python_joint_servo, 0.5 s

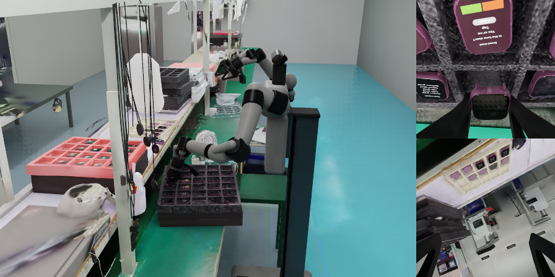R joints 42 72 126 -139 30 -39 -90, 279 -248 562, 79 2 -62, 29 87 39, 89. L joints -22 42 -37 -108 -76 -39 -69, 463 138 128, 31 6 -95, -17 99 1, 38. Camera 42 1792 968, 14 -93 -34, -99 -15 0
right.servo_j([0.734, 1.264, 2.195, -2.428, 0.517, -0.679, -1.569])
right.gripper.move(0.089)
left.servo_j([-0.377, 0.737, -0.646, -1.892, -1.326, -0.676, -1.201])
left.gripper.move(0.038)

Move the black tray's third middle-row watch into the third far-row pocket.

left.servo_j([-0.374, 0.721, -0.650, -1.876, -1.344, -0.683, -1.189])
left.gripper.move(0.028)
